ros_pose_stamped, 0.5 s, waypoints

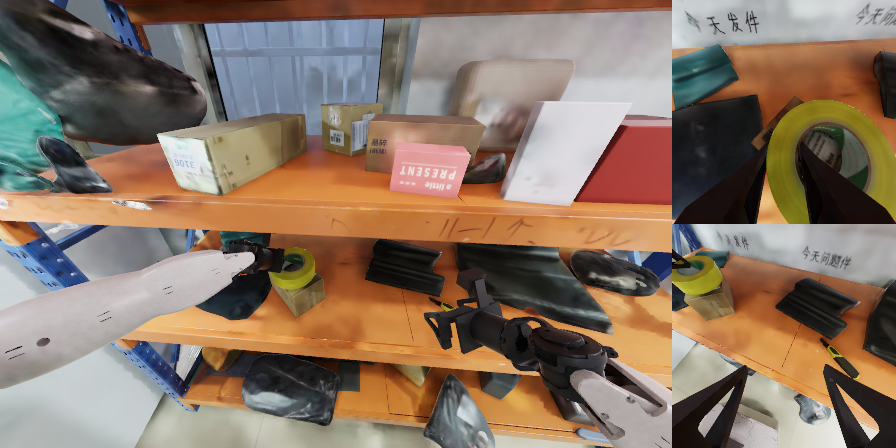R 434 -186 196, 77 25 -59, 31 -95 0, 89. L 660 244 145, 71 -13 -69, -18 -98 0, 38. Base. Camera 150 60 617, 83 -1 -55, -1 -100 0
right_pose: {position: {x: 0.4343, y: -0.1859, z: 0.1958}, orientation: {x: -0.880, y: -0.140, z: -0.448, w: 0.070}}
right_gripper: {position: 0.0889}
left_pose: {position: {x: 0.6595, y: 0.2437, z: 0.1448}, orientation: {x: 0.917, y: -0.083, z: 0.389, w: 0.038}}
left_gripper: {position: 0.0377}
base: {forward: 0.0000, left: 0.0000, turn_left: 0.000}

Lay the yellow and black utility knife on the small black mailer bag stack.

right_pose: {position: {x: 0.4609, y: -0.2135, z: 0.1633}, orientation: {x: -0.875, y: -0.219, z: -0.418, w: 0.113}}
right_gripper: {position: 0.0745}
left_pose: {position: {x: 0.6517, y: 0.2362, z: 0.1672}, orientation: {x: 0.902, y: -0.085, z: 0.420, w: 0.048}}
left_gripper: {position: 0.0597}
base: {forward: 0.0000, left: 0.0001, turn_left: 0.000}
